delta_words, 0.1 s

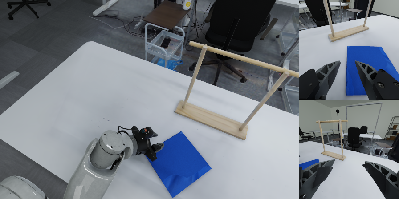R 465 534 54, 7 26 96, 100 2 -7, 79. L 35 705 314, 65 64 41, 54 0 -84, 39. Camera 787, 0 81 59, 100 0 0

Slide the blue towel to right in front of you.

done
